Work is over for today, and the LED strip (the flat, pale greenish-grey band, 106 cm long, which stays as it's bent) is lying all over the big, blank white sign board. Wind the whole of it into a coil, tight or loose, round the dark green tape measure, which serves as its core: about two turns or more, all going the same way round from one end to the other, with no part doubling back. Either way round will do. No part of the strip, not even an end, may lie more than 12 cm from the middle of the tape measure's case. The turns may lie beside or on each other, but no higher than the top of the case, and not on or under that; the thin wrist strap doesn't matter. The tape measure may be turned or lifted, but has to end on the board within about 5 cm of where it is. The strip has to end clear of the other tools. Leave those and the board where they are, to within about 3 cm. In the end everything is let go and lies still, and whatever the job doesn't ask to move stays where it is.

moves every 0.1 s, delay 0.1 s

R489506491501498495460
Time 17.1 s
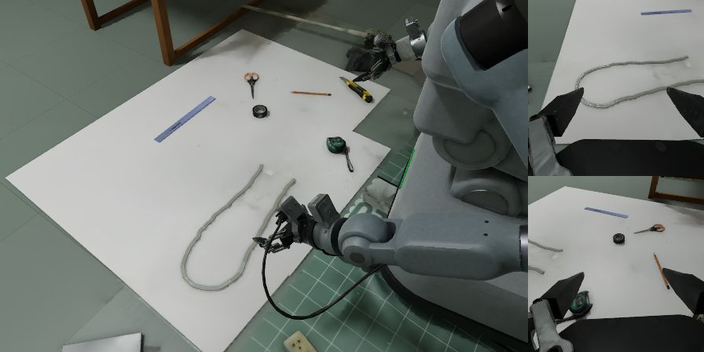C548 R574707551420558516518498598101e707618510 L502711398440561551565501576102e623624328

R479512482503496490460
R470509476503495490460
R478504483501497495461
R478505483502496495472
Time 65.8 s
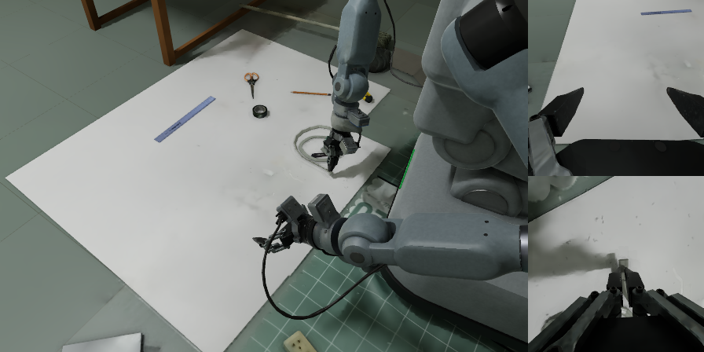C548 R556759487487596476412478459006e571606546 L502711398440561551565501576102e623624328

R500500498
R500500498
R500500498
R501500498
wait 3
R512501503502492501494
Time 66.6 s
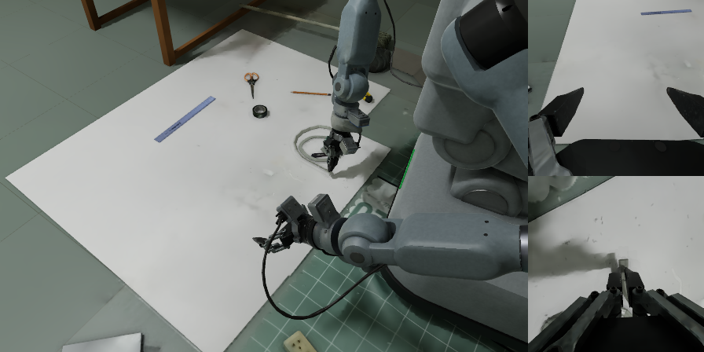C548 R556759487487596476412477459006e571606546 L502711398440561551565501576102e623624328

R524502506504485503494
R530502508504482503494
R530502509504482502494e501500501
R526501510505482502494e503500503
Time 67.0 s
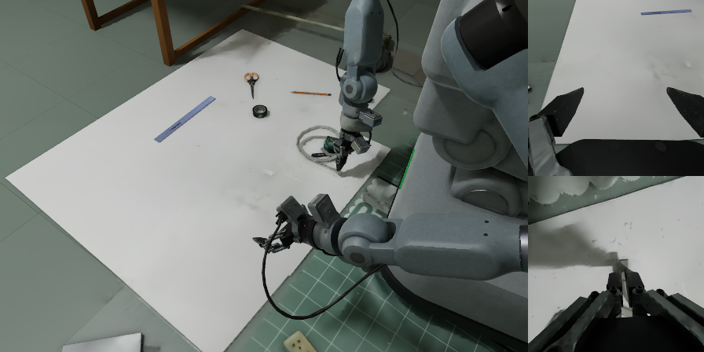C548 R564760489488597477424476440006e569606544 L502711398440561551565501576102e623624328

R526502511504483502494
R527502511504482502494
R524501513504482502494
R519500514504482502494e500497501
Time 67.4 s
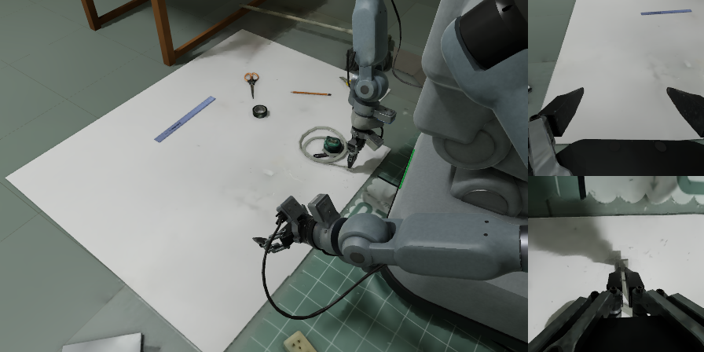C548 R574761493489597480444478420006e569605544 L502711398440561551565501576102e623624328

R516500516504482502494e503498504
R514500518504483502494
R513500519504482502494
R510500520504481502494
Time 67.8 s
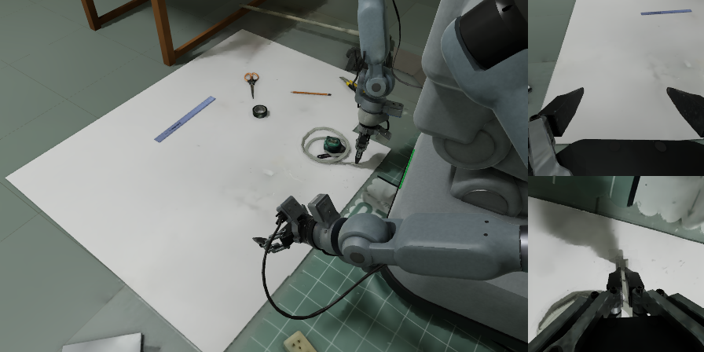C548 R580761498491598482469480407006e567604543 L502711398440561551565501576102e623624328

R509500520504482502494e502497504
R507500520504482502494e506497508
R506500521504483502494
R503500520503482502494
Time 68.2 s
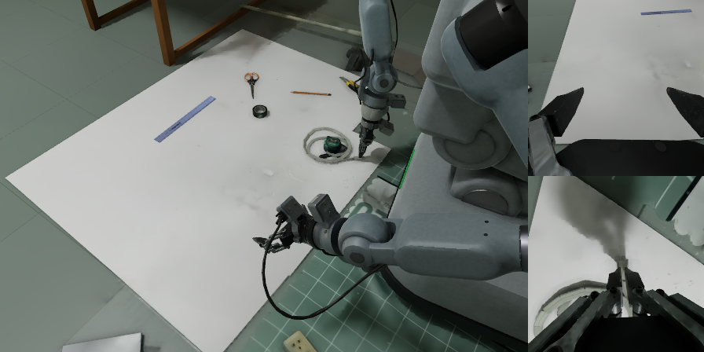C548 R583761505492598485496484401006e567603543 L502711398440561551565501576102e623624328

R502500522504482502494e501495503
R500500522504482502494e506495509
R499500522503483501494
R497499520503482501494
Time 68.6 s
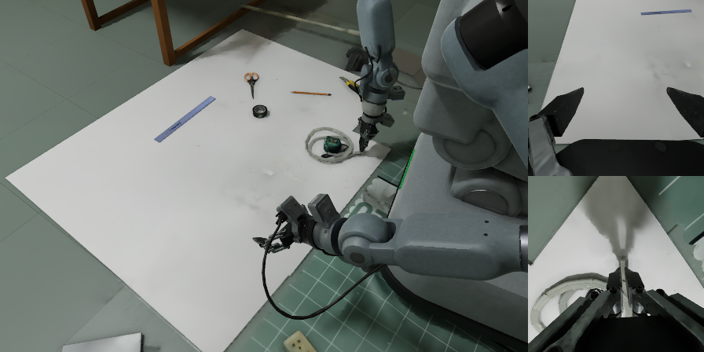C548 R585761512494599486524488404006e566601543 L502711398440561551565501576102e623624328

R497499522504481501494e503495505
R497500520503481501494e508495511
R495500520503483502494
R493499518502482502494
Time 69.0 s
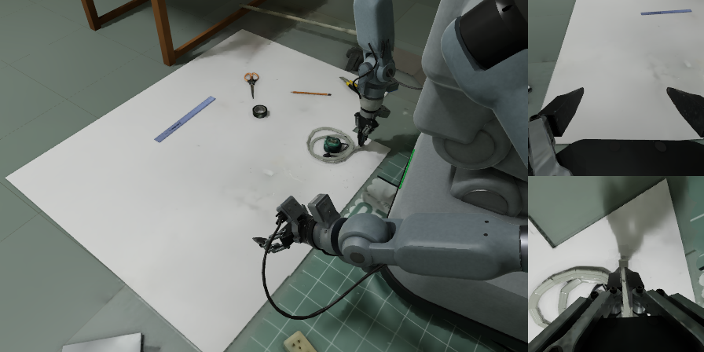C548 R585761519496599488553492415006e566599544 L502711398440561551565501576102e623624328

R493499518502482501494e503494506
R491499518502482501494e508494511
R489499517502483502494
R488500514501482502494
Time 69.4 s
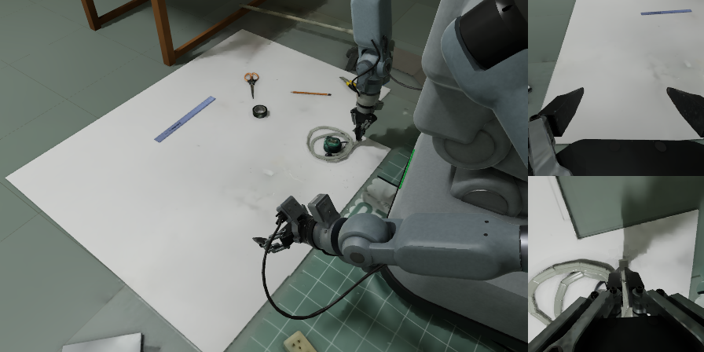C548 R584760524498599489574494433006e566598544 L502711398440561551565501576102e623624328

R489500515501481502494e504496506
R488499515501481502494e509495512
R487499514501483502494
R484499510501482502494
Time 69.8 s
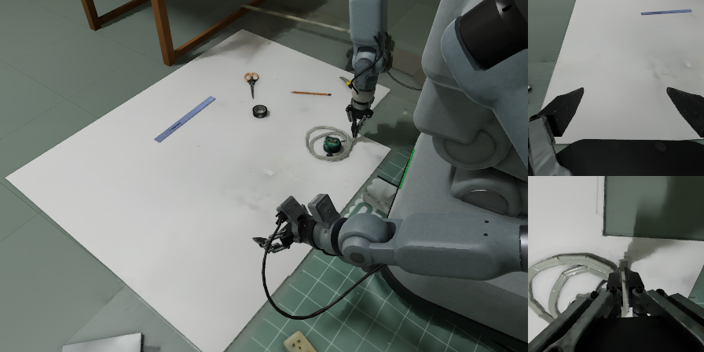C548 R582760528500599489589495454006e567597545 L502711398440561551565501576102e623624328

R485500511501482502494e503496504
R485500511500482502494e509496511
R483499511500483502494
R481499508500482503494
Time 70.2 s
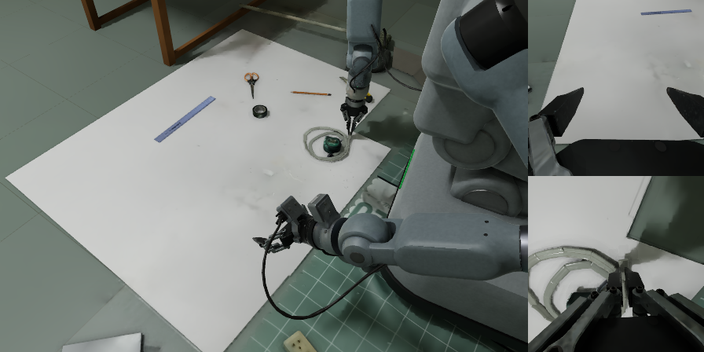C548 R578760531502599489598496480006e567596545 L502711398440561551565501576102e623624328

R481499508500481503494e502497503
R484499509500482502494e507498509
R481499509500483502494
R480500506500484502494
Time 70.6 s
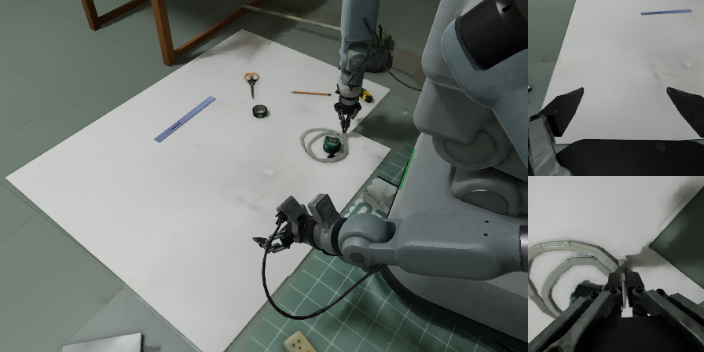C548 R573760534503599489599498511006e567595546 L502711398440561551565501576102e623624328

R483500505500486502494e503499504
R487499506500488502494e508499509
R490499504500495502494
R490499502499495502494
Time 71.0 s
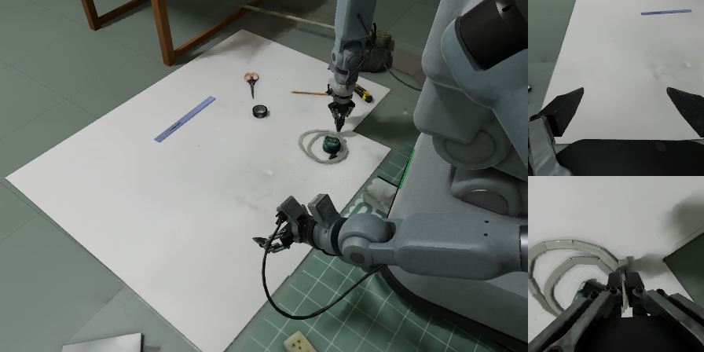C548 R569760536503599489596500528006e567595545 L502711398440561551565501576102e623624328

R489499502499492502494
R488499503500491502494
R488499504500491501494
R491500504500495501494
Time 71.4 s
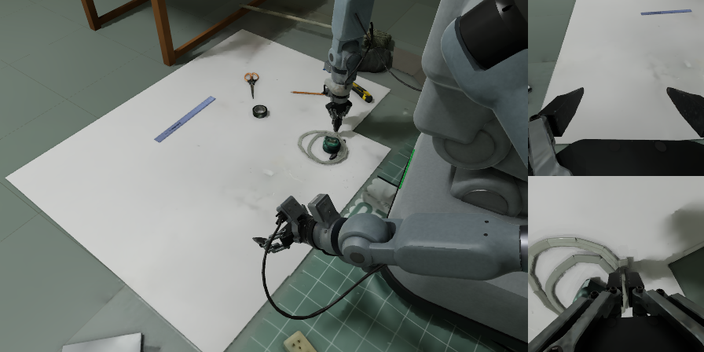C548 R567760535504599488592501538006e566595544 L502711398440561551565501576102e623624328

R493500504
R496499503
R497499502
R497500502
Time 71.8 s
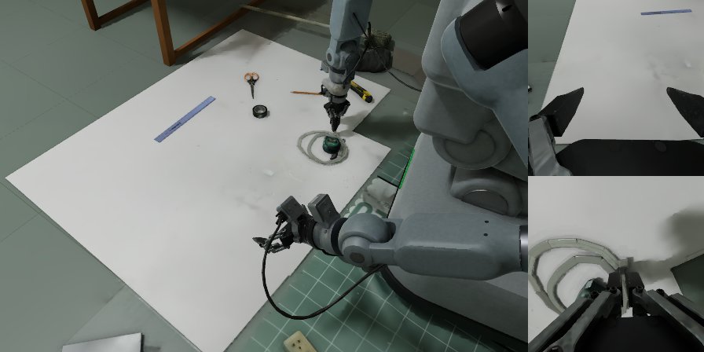C548 R566760536504599488591501541006e565595543 L502711398440561551565501576102e623624328

R498500502
R498500502
hold
hold
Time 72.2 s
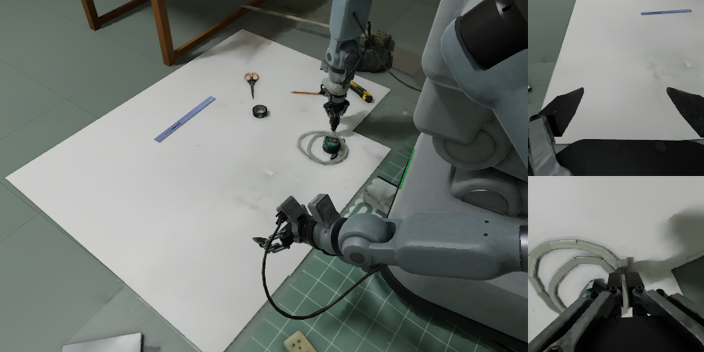C548 R565760536503599488591502541006e565595543 L502711398440561551565501576102e623624328

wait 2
R500500500500500500516
R500500500500500500516
R500500500500500500512
hold
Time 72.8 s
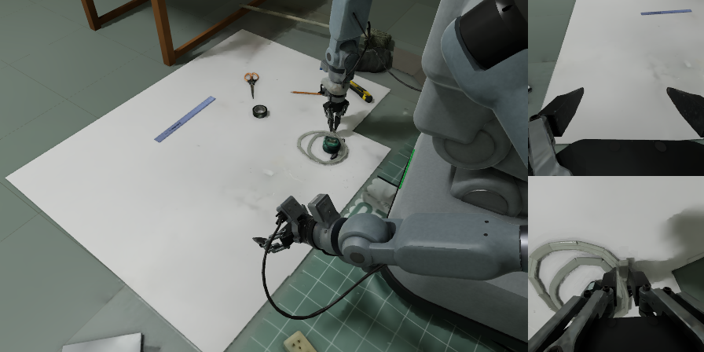C548 R565760537503599488591502541018e565594543 L502711398440561551565501576102e623624328

hold
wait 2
R493482501500503500500
R486465503501505500500
R473473501503511499500
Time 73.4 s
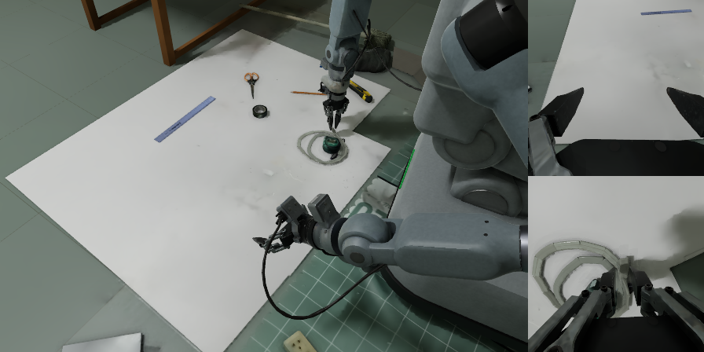C548 R563756537503599489592502538020e565592544 L502711398440561551565501576102e623624328

R468489496503516499500
R474497493501510500500e505500506
R472498495502510500492e507503507
R467499494502514500492
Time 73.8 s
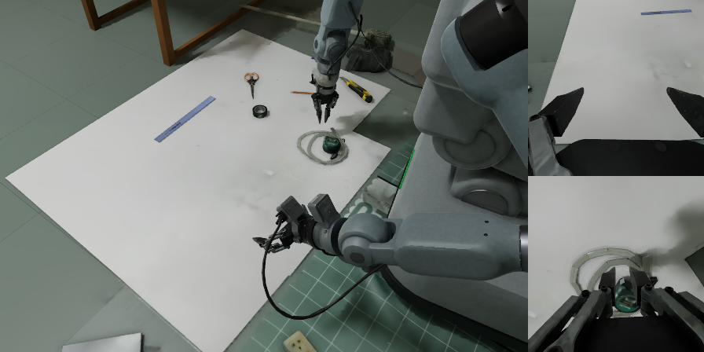C548 R552750538503600493598498519018e565586545 L502711398440561551565501576102e623624328

R467500490501512501488
R469503491502512501490
R472506490502512500492e501515499
R472506488502510500500e502517500
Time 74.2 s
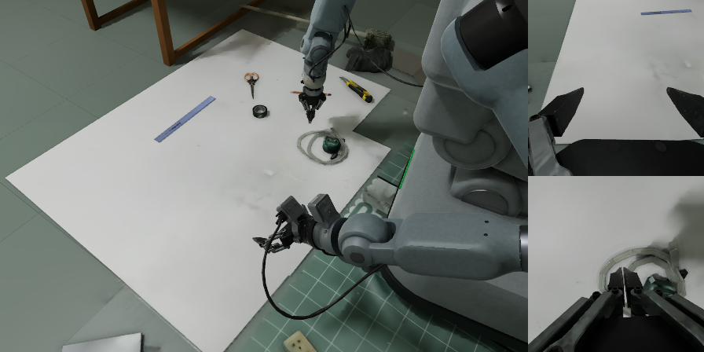C548 R541751535501600496600499503002e565588544 L502711398440561551565501576102e623624328

R482504492501507500500
R486505493500506500500
R488507493501507500500
R487506492501506501500
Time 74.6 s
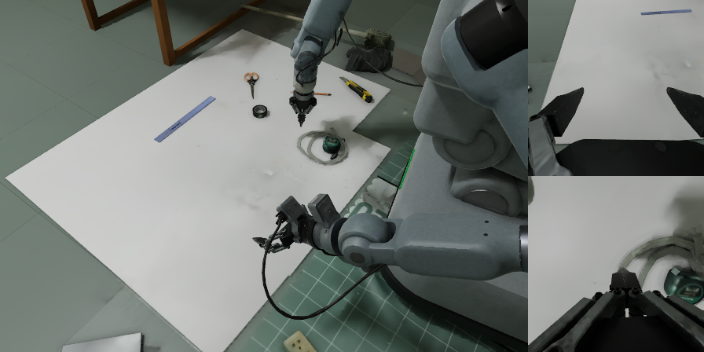C548 R533753532501600498600499490000e565593544 L502711398440561551565501576102e623624328

R490505493500504500500e505512503
R492504495500504500500e507512505
R493504495500504500500
R494504494500503500500
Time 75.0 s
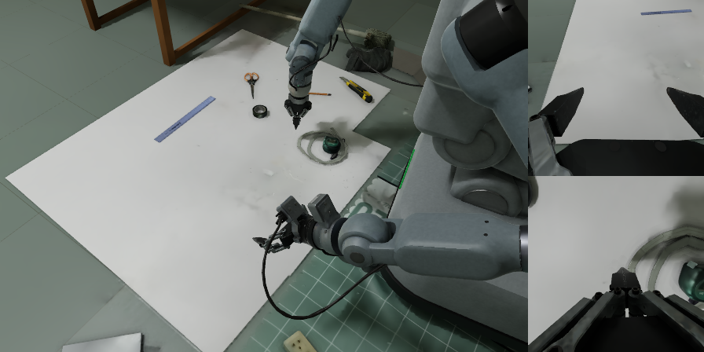C548 R529754531500600499599500485000e566597544 L502711398440561551565501576102e623624328

R494504494500503500500
R494504494500504500500
R496502496e504507502
R499501496e505505504
